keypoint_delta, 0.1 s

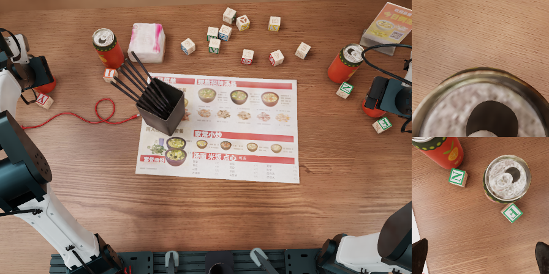R 417 717 325, 7 92 39, 95 5 -30, 93. L -449 816 451, -17 84 52, 95 -1 32, 64. Camera 888, 0 95 32, 100 0 0

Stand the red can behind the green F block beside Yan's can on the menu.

R535520547504515474503503468 L496471515488500497514499507
